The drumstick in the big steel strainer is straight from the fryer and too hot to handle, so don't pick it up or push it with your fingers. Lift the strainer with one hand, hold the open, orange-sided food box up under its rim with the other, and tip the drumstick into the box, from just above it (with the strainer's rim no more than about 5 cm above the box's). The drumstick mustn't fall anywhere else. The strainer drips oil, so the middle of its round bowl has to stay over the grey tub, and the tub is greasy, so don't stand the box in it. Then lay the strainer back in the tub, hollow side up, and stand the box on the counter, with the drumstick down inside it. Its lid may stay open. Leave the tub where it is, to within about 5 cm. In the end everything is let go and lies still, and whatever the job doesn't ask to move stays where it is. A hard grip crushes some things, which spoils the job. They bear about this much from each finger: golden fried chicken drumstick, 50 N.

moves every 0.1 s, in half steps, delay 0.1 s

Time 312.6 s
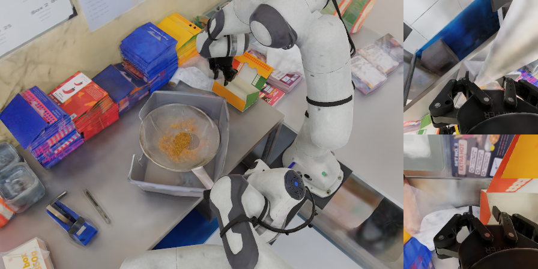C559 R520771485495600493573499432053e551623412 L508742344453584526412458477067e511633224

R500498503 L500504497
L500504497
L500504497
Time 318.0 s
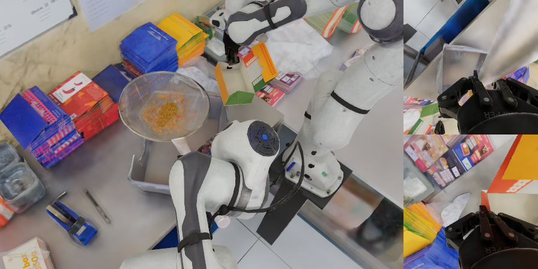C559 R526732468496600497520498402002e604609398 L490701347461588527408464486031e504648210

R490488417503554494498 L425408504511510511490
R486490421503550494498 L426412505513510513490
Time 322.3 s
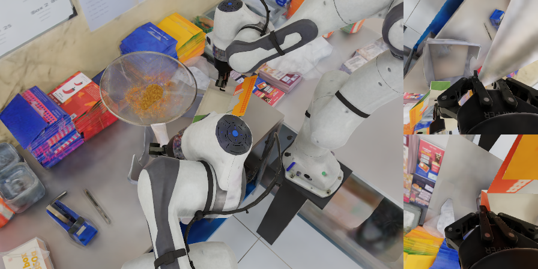C559 R519731441501600500467500405002e610609389 L475687349459585534409460491031e507653208

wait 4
R496500499 L506500500499500504490
R494500497499502501498 L508500500499500510490
R487500496499506501498 L518500501497500520490
R482500493499508501498 L525500500496500530490
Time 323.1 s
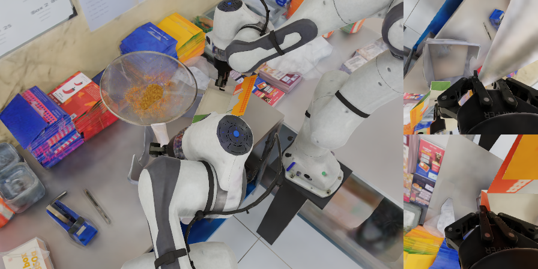C559 R518731441500600500467500406002e610609389 L475687349458584534409458491031e507654208

R476500490499512501498 L534500500494498540490
R472500489499514501498 L537500500493498547490
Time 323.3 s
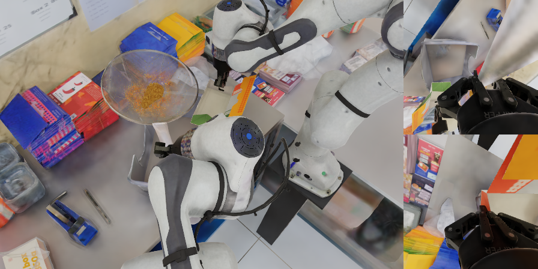C559 R517731441500600499466499406002e609609389 L477687349453581534413452492031e508654208

R473502490499512501498 L541500502493496549490
R476502493499510501498 L544498502491496551490
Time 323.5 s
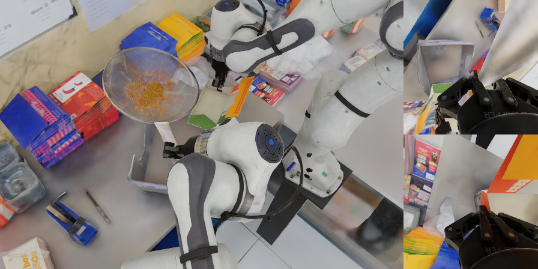C559 R516730440500600499463499407002e608609390 L479687349443575534419442492031e509655208

R483502497499508501498 L547500502491496551490
R487502499500506500498 L548502503490496549490
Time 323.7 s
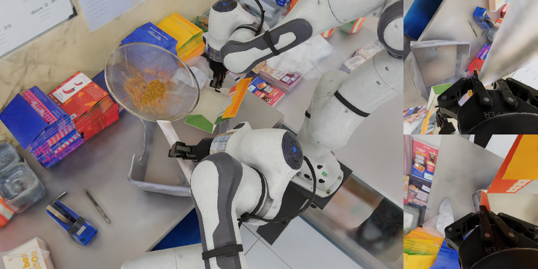C559 R514731439500600499461499408002e607609390 L483686349434567534427432492031e511656208

R492502500 L547504502490496547490
R493500499 L544504502490494547490
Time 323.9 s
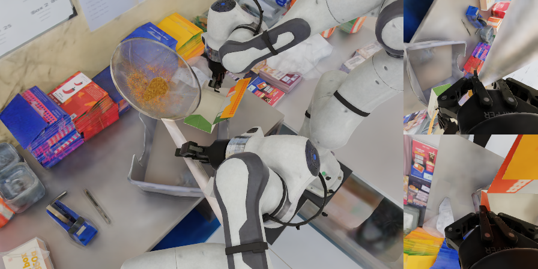C559 R514731439500600499461499408002e606608390 L487686349427559534436424492031e513656209

R496500499 L538504502490492544490
L533502501491492542490
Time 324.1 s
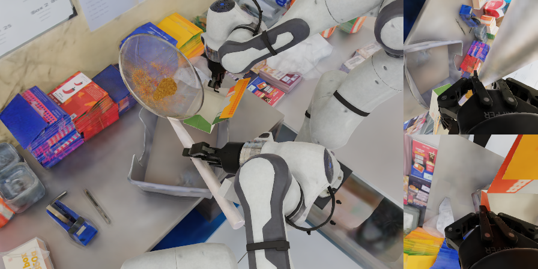C559 R513731439501600499460499408002e606608390 L491686349421550535445417493031e514655210

L525502503491490540490
L521500501493490535490
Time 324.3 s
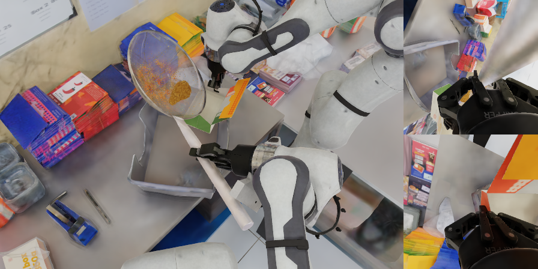C559 R513731439501600499460499408002e606608390 L494686350416542535453412494031e517655211

L517500500493488533490
L513500499494488531490
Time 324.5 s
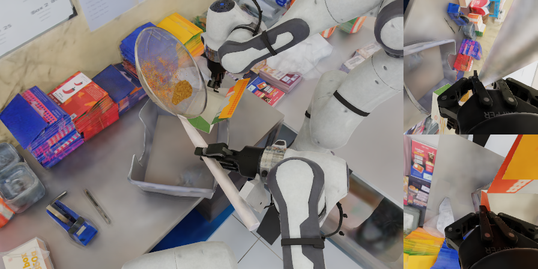C559 R513731439500600499459499409002e606608390 L497686350413535535461408494031e520656212

L513502499494488531490
L511504497494488531490
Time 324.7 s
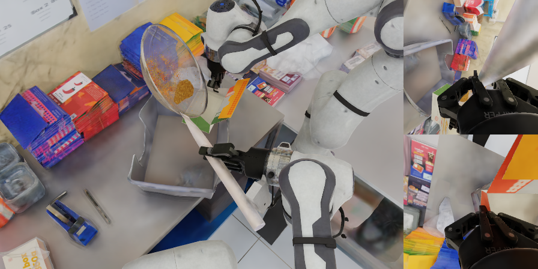C559 R513731439500600499459499409002e606608390 L499686350411529535468406494031e522656213

L511506497493488530490e547492533
L508506497494488528490e545494534
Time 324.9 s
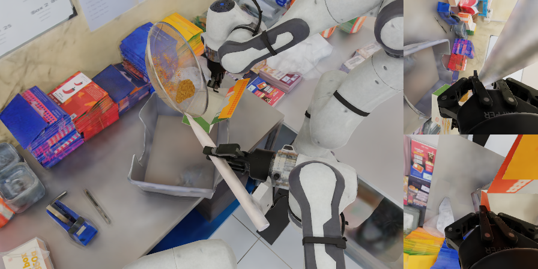C559 R513731439500600499459499409002e606608390 L502686350409522535474403495031e525657214

L500504497494488520490
L497506497494488520490
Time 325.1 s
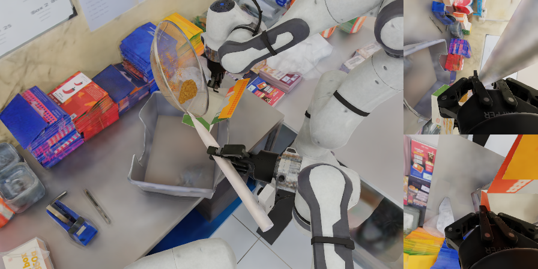C559 R513731439500600499459499409002e606608390 L504686351408516535481402495031e527658215

L496506496494488520490
L494506494494486520490
